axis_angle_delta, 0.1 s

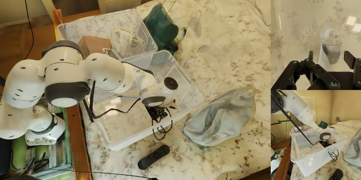R 618 -61 -56, -9 -2 -100, -21 98 0, 70. Camera 401 -362 908, 12 45 -89, 97 -26 0

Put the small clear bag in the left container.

position: 0.1 0.0 0.2; rotation: -0.64 0.29 -0.72 0.1; gripper: 7.0
